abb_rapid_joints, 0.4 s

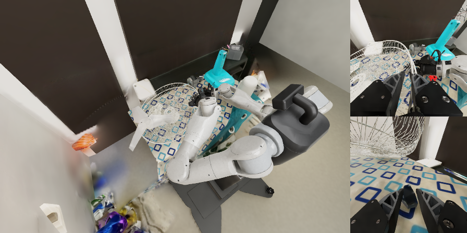R joints -73 -77 72 -79 1 21 36, 549 -29 40, 61 67 -43, 74 -67 1, 28. L joints 45 -38 -37 -131 -105 37 56, 434 44 221, 67 -43 -61, -44 -89 13, 11. Camera 15 542 996, 43 -33 -84, -61 -79 0
T_ROB_R: MoveAbsJ [-72.6,-76.6,72.4,-78.9,1.4,21.1,36.2], vmax, fine, tool0;
T_ROB_R: g_MoveTo 28.0;
T_ROB_L: MoveAbsJ [45.0,-38.1,-37.2,-131.4,-105.3,37.0,55.9], vmax, fine, tool0;
T_ROB_L: g_MoveTo 10.7;

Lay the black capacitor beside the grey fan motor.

T_ROB_R: MoveAbsJ [-75.2,-77.2,75.0,-81.9,1.4,23.6,31.5], vmax, fine, tool0;
T_ROB_R: g_MoveTo 0.0;
T_ROB_L: g_MoveTo 0.0;
